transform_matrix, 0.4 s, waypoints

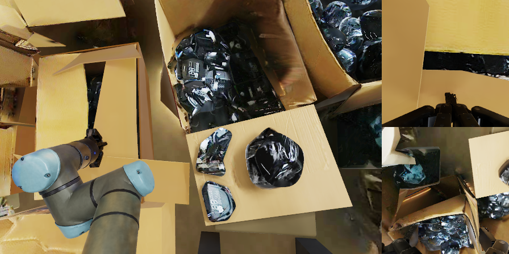R 378 -285 610, 48 1 -88, 2 100 2, 87. L 468 590 225, 21 18 -96, 98 2 22, 1. Camera 454 196 847, 12 12 -99, 1 -99 -12
right matrix: -0.878 0.019 0.479 0.378 0.027 1.000 0.009 -0.285 -0.479 0.020 -0.878 0.610; gripper: 0.087
left matrix: -0.059 0.976 0.208 0.468 0.983 0.021 0.184 0.590 0.175 0.215 -0.961 0.225; gripper: 0.001

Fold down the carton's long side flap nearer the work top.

left matrix: -0.060 0.976 0.210 0.468 0.983 0.021 0.184 0.590 0.175 0.217 -0.960 0.223; gripper: 0.000
